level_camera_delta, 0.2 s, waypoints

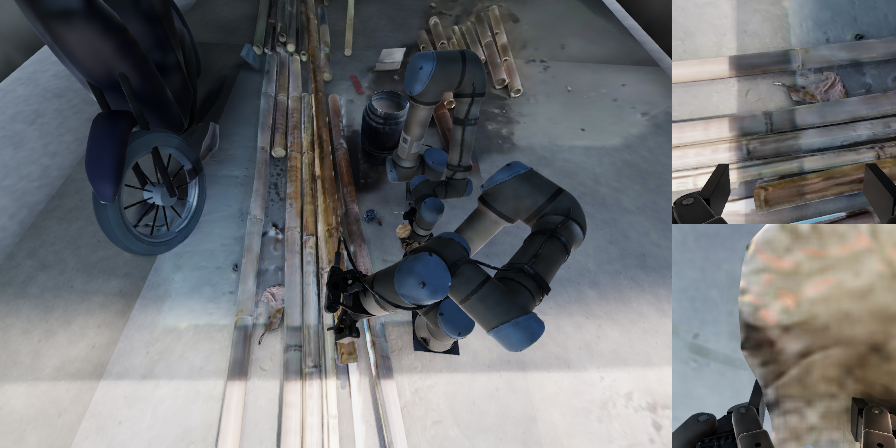R 337 1089 524, 0 100 1, 97 0 26, 53. L -6 665 154, -48 88 5, 8 -1 100, 88. Camera 1191, 0 86 51, 100 0 0

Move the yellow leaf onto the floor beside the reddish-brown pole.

R508503509500500500460
